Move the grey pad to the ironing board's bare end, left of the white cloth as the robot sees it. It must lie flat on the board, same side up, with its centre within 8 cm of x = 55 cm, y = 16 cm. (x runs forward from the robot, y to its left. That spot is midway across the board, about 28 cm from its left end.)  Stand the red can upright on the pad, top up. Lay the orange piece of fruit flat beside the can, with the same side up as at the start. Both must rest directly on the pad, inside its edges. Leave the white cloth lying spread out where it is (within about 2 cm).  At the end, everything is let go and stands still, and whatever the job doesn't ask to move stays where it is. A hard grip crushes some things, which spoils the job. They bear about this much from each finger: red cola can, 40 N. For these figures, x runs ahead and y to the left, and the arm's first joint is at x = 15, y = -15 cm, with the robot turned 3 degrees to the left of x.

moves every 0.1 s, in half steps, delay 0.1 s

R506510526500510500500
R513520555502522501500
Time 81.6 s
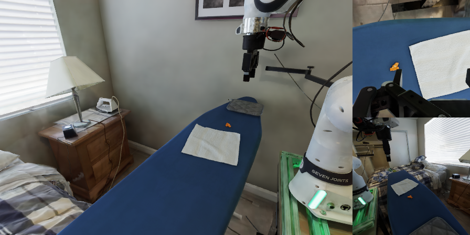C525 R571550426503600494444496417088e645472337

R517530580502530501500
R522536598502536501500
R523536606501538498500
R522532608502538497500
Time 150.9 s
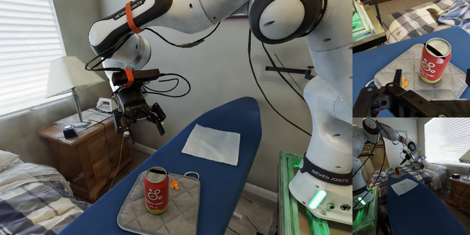C525 R479573353543561433417497444088e551491358

R495506504
R497502505
R497498505
R498496503
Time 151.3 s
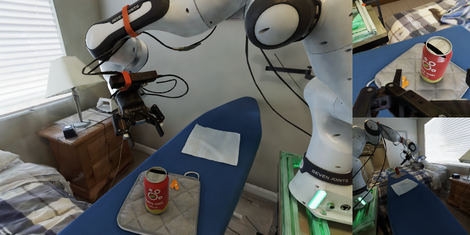C525 R479575354545560434417500444088e549493358

R500494500
R500496497
R501498496
R502498494
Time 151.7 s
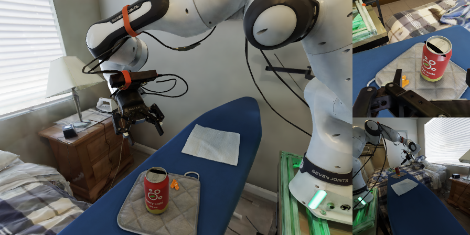C525 R478574354545560434417499444088e549493359

R501498496
hold
hold
hold
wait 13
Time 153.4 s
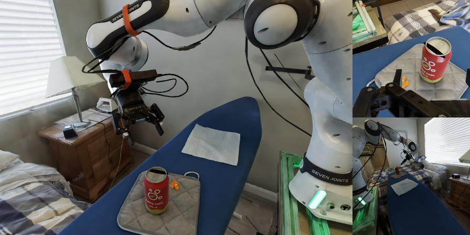C525 R479574354545560433417499444088e549493358

done
